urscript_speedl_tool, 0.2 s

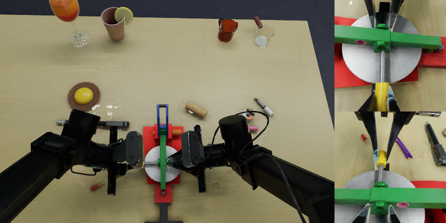R 11 700 183, -94 34 -3, -3 1 100, 18. L -80 702 178, 70 71 2, 5 -2 -100, 13. Camera 746, 0 91 42, 100 0 0

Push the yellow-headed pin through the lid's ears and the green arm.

speedl(in_tool([0.003, -0.005, 0.007, 0.00, 0.00, 0.00]), a=5) # right
rq_move(255) # right
speedl(in_tool([0.000, 0.000, 0.000, 0.00, 0.00, 0.00]), a=5) # left
rq_move(255) # left
